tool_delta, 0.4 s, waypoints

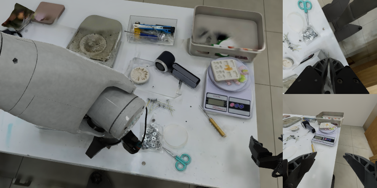R 343 669 210, -9 59 80, 100 4 8, 79. L -79 635 203, -11 99 7, -61 -1 -79, 0. Camera 770, 0 89 47, 100 0 0

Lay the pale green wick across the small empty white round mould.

L448381424507499534500
